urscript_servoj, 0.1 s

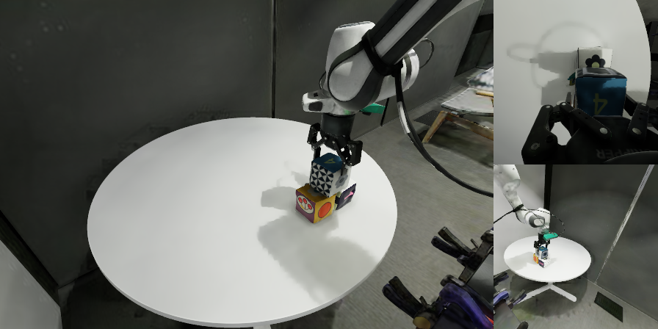R joints 10 20 -7 -127 6 147 -91, 554 29 138, 1 1 -100, -100 -2 -1, 88. Camera 197 529 549, 69 -45 -56, -57 -82 -5
servoj([0.1733, 0.3425, -0.1183, -2.2145, 0.1041, 2.5585, -1.5849])
rq_move(2)

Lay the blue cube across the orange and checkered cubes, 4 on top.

servoj([0.1883, 0.2085, -0.1365, -2.2296, 0.0623, 2.4263, -1.5513])
rq_move(0)
